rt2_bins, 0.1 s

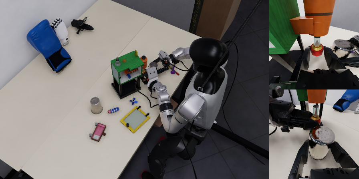R 307 -120 47, 54 79 -30, 83 -56 0, 53. L 333 -60 76, 85 -50 -17, -51 -86 -3, 35. Camera -96 729 1237, 29 -48 -83, -85 -52 0

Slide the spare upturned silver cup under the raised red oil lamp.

0 128 128 128 128 128 128 216 128 128 130 128 126 128 255
